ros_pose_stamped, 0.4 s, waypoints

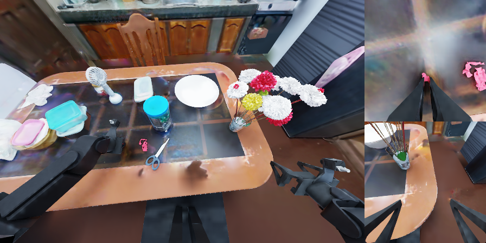R 271 -363 102, 79 0 -62, 0 -100 1, 99. L 368 324 13, 31 -3 -95, -11 -99 0, 11. Base. Camera 216 27 509, 50 0 -87, 1 -100 0
right_pose: {position: {x: 0.2713, y: -0.3630, z: 0.1020}, orientation: {x: 0.899, y: 0.001, z: 0.438, w: 0.003}}
right_gripper: {position: 0.0993}
left_pose: {position: {x: 0.3677, y: 0.3241, z: 0.0133}, orientation: {x: 0.986, y: -0.055, z: 0.156, w: 0.007}}
left_gripper: {position: 0.0112}
base: {forward: 0.0000, left: 0.0000, turn_left: 0.000}

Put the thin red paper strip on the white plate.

right_pose: {position: {x: 0.2713, y: -0.3630, z: 0.1020}, orientation: {x: 0.899, y: 0.001, z: 0.439, w: 0.003}}
right_gripper: {position: 0.0992}
left_pose: {position: {x: 0.3758, y: 0.3064, z: 0.0747}, orientation: {x: 0.986, y: -0.091, z: 0.140, w: 0.009}}
left_gripper: {position: 0.0000}
